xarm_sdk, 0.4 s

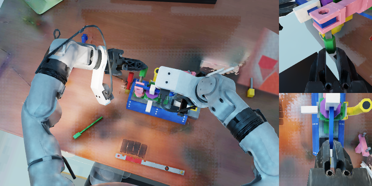R 304 -35 111, 0 45 -90, 100 -1 0, 6. L 356 69 109, 24 -84 -49, 11 52 -85, 16. Camera 97 3 961, 22 6 -97, 26 -96 0
right.set_servo_cartesian([304.4, -35.3, 110.9, -179.9, -26.4, 89.3])
right.set_gripper_position(61)
left.set_servo_cartesian([356.2, 69.1, 108.9, -119.9, 12.4, -171.4])
left.set_gripper_position(162)

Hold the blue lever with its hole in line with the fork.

right.set_servo_cartesian([303.9, -35.3, 110.9, -179.9, -26.4, 89.3])
right.set_gripper_position(24)
left.set_servo_cartesian([347.6, 67.1, 110.2, -119.6, 12.4, -171.7])
left.set_gripper_position(0)
